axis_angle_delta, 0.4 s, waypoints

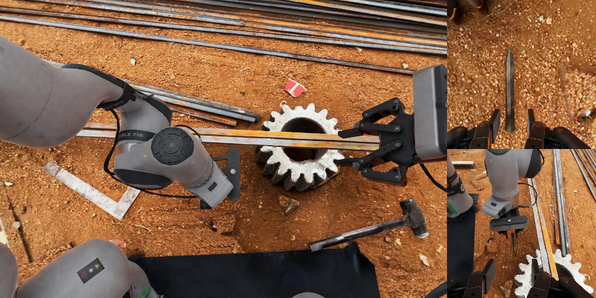R 326 -184 348, 1 69 -72, 100 0 1, 50. L 288 52 20, 3 -17 -99, -99 -16 0, 38. Camera 112 -5 860, 33 5 -94, 16 -99 0

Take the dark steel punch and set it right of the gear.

right position: 0.0 0.0 0.0; gripper: 5.0
left position: 0.7 -0.1 -0.9; rotation: 0.31 -0.72 0.62 0.3; gripper: 3.8
